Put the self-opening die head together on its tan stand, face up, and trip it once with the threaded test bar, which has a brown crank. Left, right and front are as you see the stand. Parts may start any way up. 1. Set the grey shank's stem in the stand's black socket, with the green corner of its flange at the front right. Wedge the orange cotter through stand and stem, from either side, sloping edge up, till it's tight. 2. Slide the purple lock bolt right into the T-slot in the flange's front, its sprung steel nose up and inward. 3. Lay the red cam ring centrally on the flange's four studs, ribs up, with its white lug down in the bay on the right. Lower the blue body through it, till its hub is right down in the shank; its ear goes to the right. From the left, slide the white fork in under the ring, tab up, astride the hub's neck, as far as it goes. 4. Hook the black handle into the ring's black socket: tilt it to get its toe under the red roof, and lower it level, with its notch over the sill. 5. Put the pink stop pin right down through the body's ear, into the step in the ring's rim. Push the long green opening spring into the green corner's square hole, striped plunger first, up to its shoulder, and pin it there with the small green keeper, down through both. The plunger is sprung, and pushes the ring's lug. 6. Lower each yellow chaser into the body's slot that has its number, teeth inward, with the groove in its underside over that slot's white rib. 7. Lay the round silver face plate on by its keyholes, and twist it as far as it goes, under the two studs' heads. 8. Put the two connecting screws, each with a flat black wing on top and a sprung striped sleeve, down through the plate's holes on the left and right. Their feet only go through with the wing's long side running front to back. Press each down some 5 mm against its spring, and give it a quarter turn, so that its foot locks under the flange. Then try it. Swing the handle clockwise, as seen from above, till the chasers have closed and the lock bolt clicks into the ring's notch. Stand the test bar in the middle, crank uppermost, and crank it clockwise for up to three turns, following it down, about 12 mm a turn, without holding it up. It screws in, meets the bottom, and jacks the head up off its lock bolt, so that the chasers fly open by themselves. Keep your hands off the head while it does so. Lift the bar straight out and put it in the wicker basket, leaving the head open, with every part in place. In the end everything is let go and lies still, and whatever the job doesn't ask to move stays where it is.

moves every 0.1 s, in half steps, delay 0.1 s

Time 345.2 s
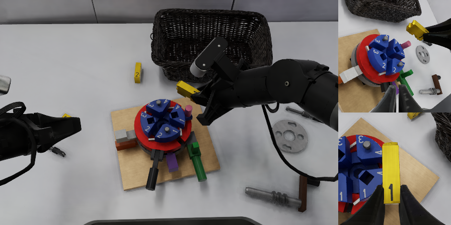C561 R514632331447577536556500583014 L464615310572549549567434466000

R485504448501490501490
R490500467503492503490
R492504479
R494508486503496503490
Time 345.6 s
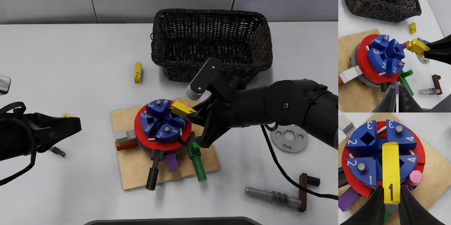C561 R512634324446577533552500586014 L464615310572549549567434466000

R494510486
R495506490
R497506494
R499506499
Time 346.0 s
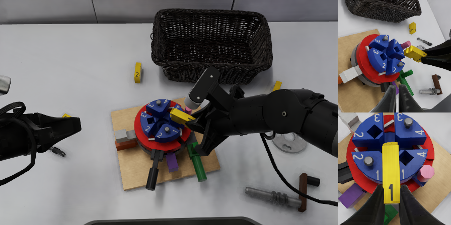C561 R512637322445577532551500586014 L464615310572549549567434466000

R497508500
R499510501
R499506501
R499504501
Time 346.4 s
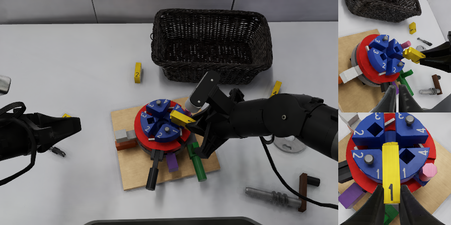C561 R512638322444576533550500586014 L464615310572549549567434466000

hold
hold
hold
R500506506499500499490
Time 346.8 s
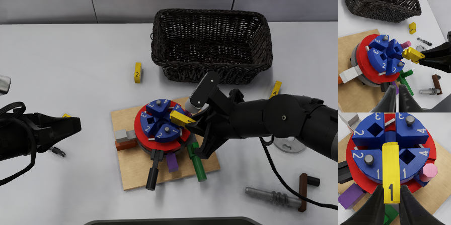C561 R512639322444576533551499586014 L464615310572549549567434466000

R500510508
R502520507
R500522506
R502518504
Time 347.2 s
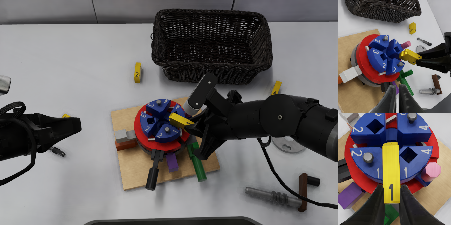C561 R511642322444577532550500587014 L464615310572549549567434466000

R499512499
R497506494
R495502493
R497500494
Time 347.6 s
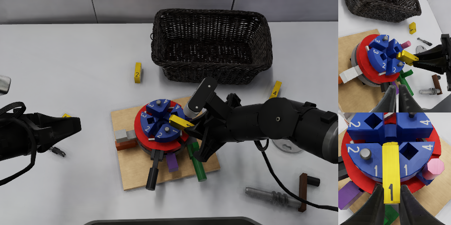C561 R511643322445577532550499587014 L464615310572549549567434466000

R495500493
R494500492
R494500489
R495500488
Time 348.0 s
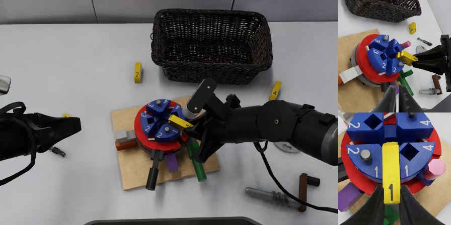C561 R511643322445576534551499586014 L464615310572549549567434466000

R498502493
R501504496
R501504499
R503502500
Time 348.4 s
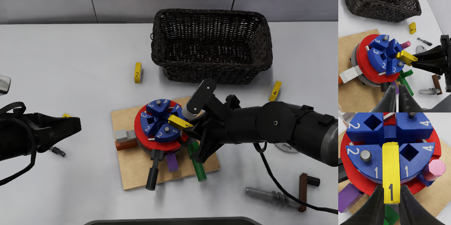C561 R511643322445576534551499586014 L464615310572549549567434466000

hold
hold
hold
hold
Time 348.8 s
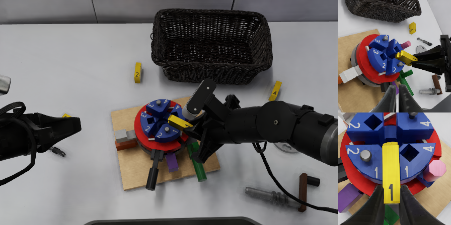C561 R511644322445576534551499586014 L464615310572549549567434466000

hold
hold
hold
hold
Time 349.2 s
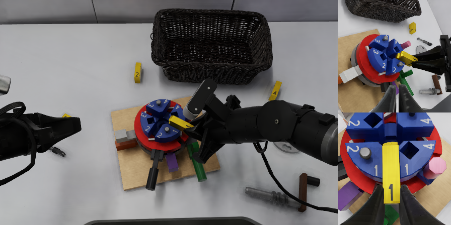C561 R511644322445577533550499586014 L464615310572549549567434466000

R499508501
R500514503
R500514503
R501516499
R503520500
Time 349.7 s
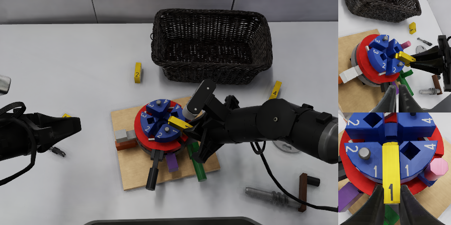C561 R511645322444576532550500587014 L464615310572549549567434466000

R504520501
R506520500
R506520500
R506518500
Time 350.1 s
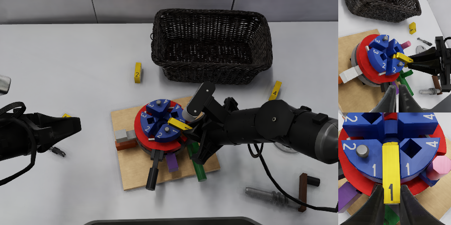C561 R511647322444576532550500587014 L464615310572549549567434466000

R506516500
R506514500
R507514498
R507514498
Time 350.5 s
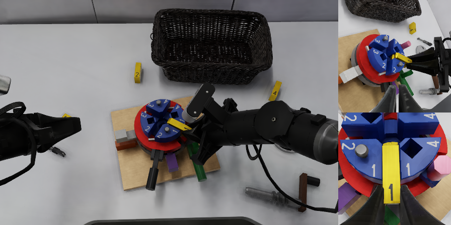C561 R510648322443575532550500587014 L464615310572549549567434466000

R507514498
R507514498
R507514498
R507514498
R507512498
R508512500
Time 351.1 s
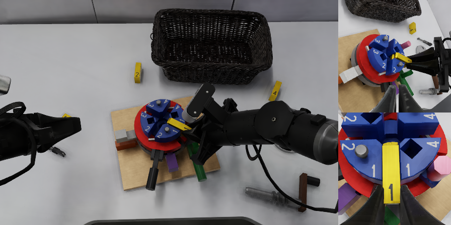C561 R510648322443575533550500587014 L464615310572549549567434466000

R507512498
R506512497
R506512497
R506512497
R507512498
R507512498
R507512498
R506512497
R510508495
R512506492
R514506491
R514506491
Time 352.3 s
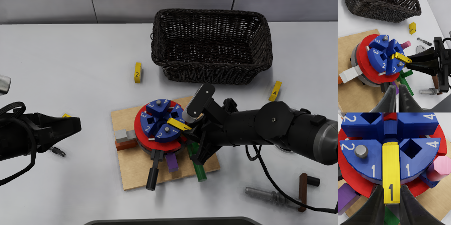C561 R511648322443575533550500587014 L464615310572549549567434466000

R514508491
R514508491
R514508491
R512504492
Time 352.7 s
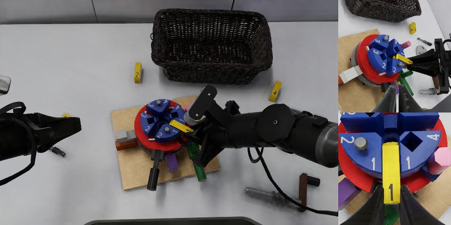C561 R512648322444576533550500586014 L464615310572549549567434466000

R514506494
R514508494
R510508495
R506508497
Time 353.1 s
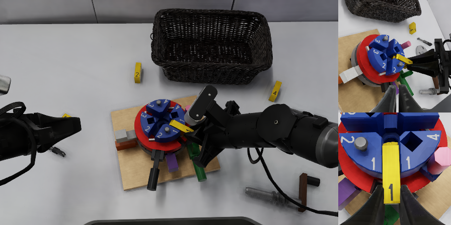C561 R512648322443575533550500586014 L464615310572549549567434466000

R503508497
R500508500
R500508500
R501506499
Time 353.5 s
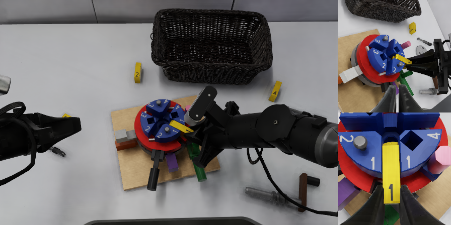C561 R512649322444576533550500586014 L464615310572549549567434466000

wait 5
R501502499499500499527 L496508502493500507531
R500502500499500499527 L493514505489498515531
R506492497499500499520 L483524509480494525522
R510476495 L474534514475492534505
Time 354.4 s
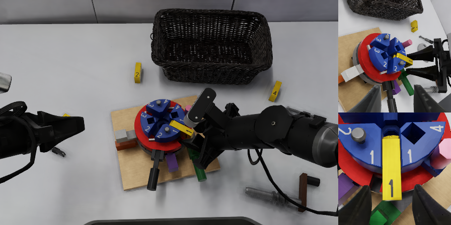C561 R512651321445577532550500586039 L464616310570554546570437468030

R521458489 L462546527472484540500
R530442484500502506500 L455556535471482541500
R543438485489512512500 L450562546472476542500
R552440490480520519500 L449566554477474544500
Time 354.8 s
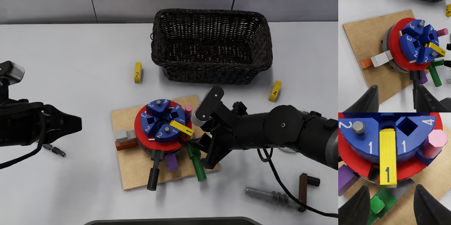C561 R518645320445578532553503584039 L457626316550578538586451487030

R551444495473524527500 L454560563485474543500
R544446496473524530500 L455556570491476543500
R524456497480518525500 L469538555496482531500
R518450498483516528500 L475532561502484531500
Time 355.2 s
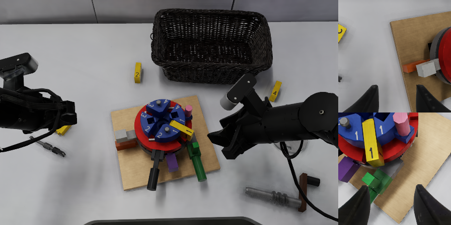C561 R526640319441576528562521575039 L451635324528589535595469501030

R520442499483518531500 L481534569506484532500
R516444501487514529500 L486526560507488525500
R514436502489514530500 L494526567510490525500
R517428505490516534500 L502526575514492526500
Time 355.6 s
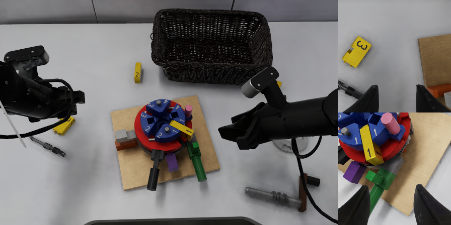C561 R530636319434571526566537565039 L450641333512592536598484507030

R514430505493514532500 L506522565514492521500
R513424506497514533500 L515522567518494519500
R515418508499512534500 L526522572521498516500
R513422506502512531500 L529518566521500516500
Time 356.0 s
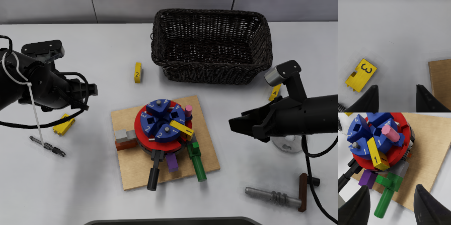C561 R533629320428563528565549557039 L451646341502591541599494510030

R512424505503508530500 L539518567522502512500
R510426504504508528500 L549518565523506510500
R510430504506506527500 L554518562523506507500
R509434502508506524500 L564520558523510504500
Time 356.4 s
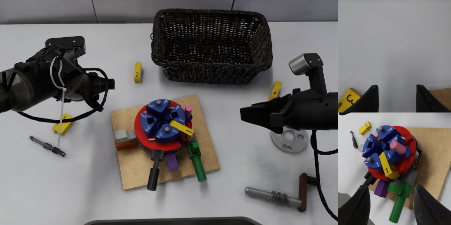C561 R536623321422554531562559552039 L457651351495587549600501508030

R506436503508504521500 L571522553521512503500
R504440501511502518500 L575522549521514500500
R501450501511500512500 L573520539520514499500
R497458500510500509500 L565514529515512498500
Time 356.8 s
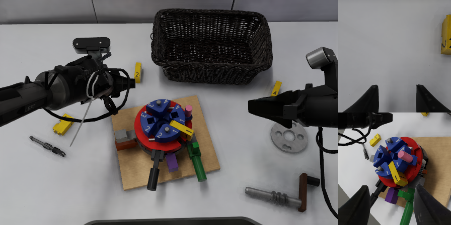C561 R538618321419548534559564550039 L467657358496582557600502504030

R497464500510498507500 L558510523514510496500
R497466500509498505500 L548506519511510497500
R496468499510498504500 L538502515508508497500
R496468499510498504500 L533500511508508497500
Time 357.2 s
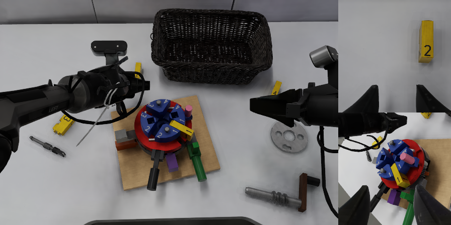C561 R538618321419548534558564550039 L473660361498580560600502500030

R496468499510498504500 L530500508507508498500
R497468500510498504500 L532500507506508497500
R496470502510498504500 L530500506506508497500
R496470499510498504500 L530498506506508497500
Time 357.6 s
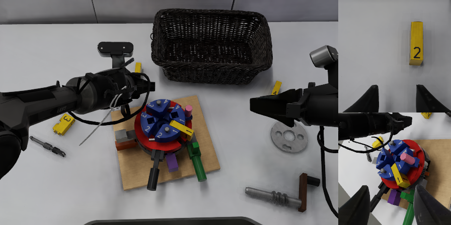C561 R538618321419547534558564550039 L476661362499579561600502499030

R496470499510498504500 L530498506507508495500
R496470502510498504500 L526496504506508497500
R496470502510498504500 L520494505506506497500
R496470499510498504500 L516492503504506498500
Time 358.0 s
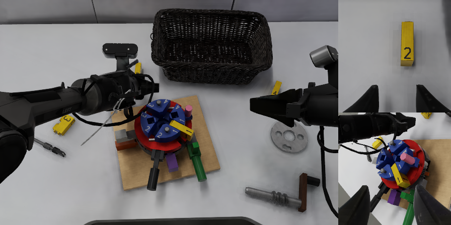C561 R538618321419547534558564550039 L478662362501578562600501497030

R496470499510498504500 L514492502504504498500
R497470500510498504500 L514492502504506498500
R496470502510498504500 L514492502504506498500
R494470500510498504500 L511492502504504498500
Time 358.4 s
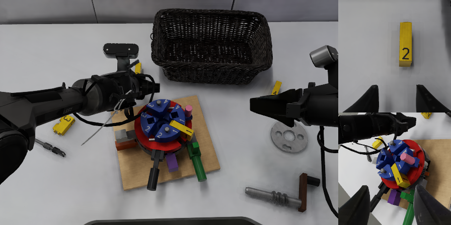C561 R538618321419547534558564550039 L478662362501578562600501497030

R496470499510498504500 L511494502504504498500
R496470499510498504500 L511494502
R496470499510498504500 L513494501503506497500
R496470502510498504500 L513494501503506497500
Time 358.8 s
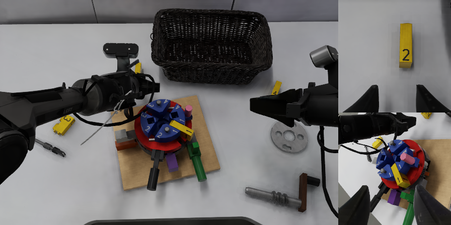C561 R538618321419547534558564550039 L478662362501578563600501497030

R496470502510498504500 L513494501501506499500
R497474500507498504500 L510494501
R496476499507498504500 L510494501
R496478499507498504500 L508494500
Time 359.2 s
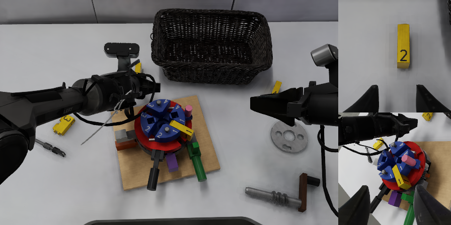C561 R538617321419547534558564551039 L479662362502578563600501496030

R497478500506498503500 L508494500
R497478500506498503500 L508494500
R497478500506498503500 L508494500
R497480500506498503500 L507494501
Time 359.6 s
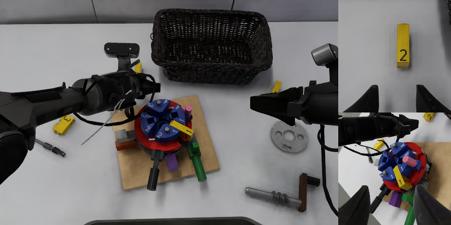C561 R538616321418546534558564551039 L479662362502578563600501496030

R497482500506500503500 L508494500
R497482500506500503500 L507494501
R497482500 L507494501
R497482500 L508494500
R497482500 L507494501
R497484500 L507494501
R497486500 L507494501
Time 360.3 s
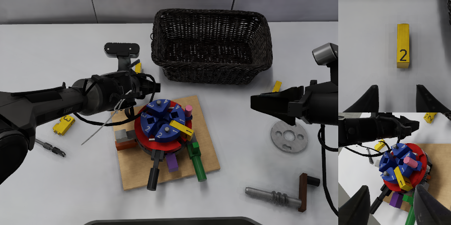C561 R538616321418546535558563551039 L479662362502578563600501496030

R497486500 L507494501
R499488501 L508494500
R500492500 L507494501
L506494500
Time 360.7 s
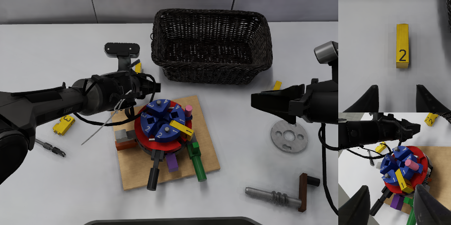C561 R538614321418545536558563552039 L479662362502578563600501496030

L506496500
L506496500
L508506518504500498500
L512514532
L510514533
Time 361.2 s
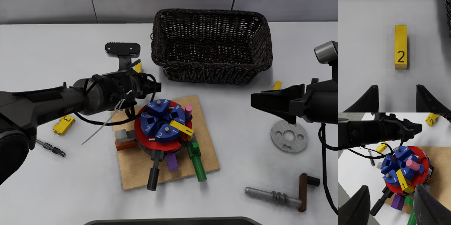C561 R537614321418545535557563553039 L480663364503577563600500495030

L507518531
L501518528
L500518527503502500500
L500512521
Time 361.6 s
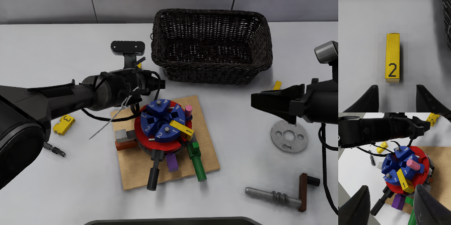C561 R537614321418545535557563553039 L482666368503577563600500495030

L501510517
L501510517
L499510516
L498510517
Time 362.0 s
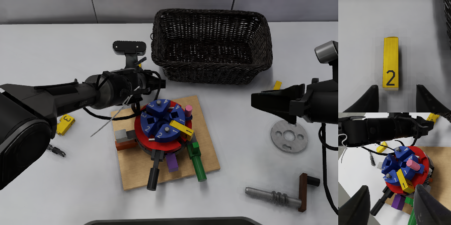C561 R538614321418545536557563553039 L482669370504577564600500494030

L498510517
L498508514
L499504510
L499500507
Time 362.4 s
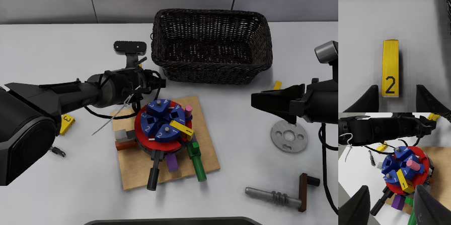C561 R538614321418545536557563553039 L482670372504577564600500494030

L497498506
L497498506
L497498506
L497498506
L497498506
L496498504
L497498503
L497498503
L497498503
L497498503
L497498503
L497498503
L497498503
L497498503
L497498503
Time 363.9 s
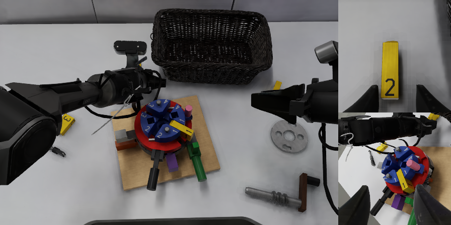C561 R538614321418545536557563553039 L482670372504577564600500494030

L497498503
L497498503
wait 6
L497500500
L493500499
L493500499
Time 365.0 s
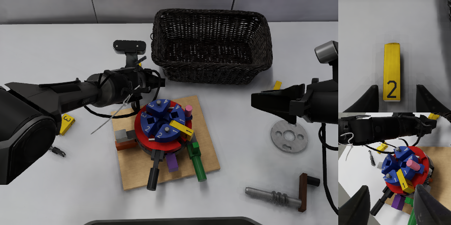C561 R538614321418545536557563553039 L482670373504576564600500494030

L494500497
L497500497
hold
hold
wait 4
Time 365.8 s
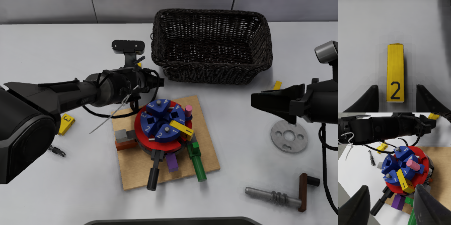C561 R538614321418545536557563553039 L481670372504577564600500494030

hold
hold
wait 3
L500500500500498500470
L500500500500498500470
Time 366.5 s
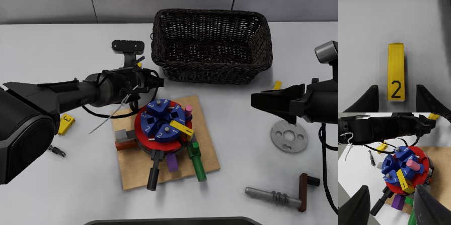C561 R538614321418545536557563553039 L481670372504576564600500494018

L500500500501498499482
L497500500501498499487
L500500500500498500487
L500500500500500500487
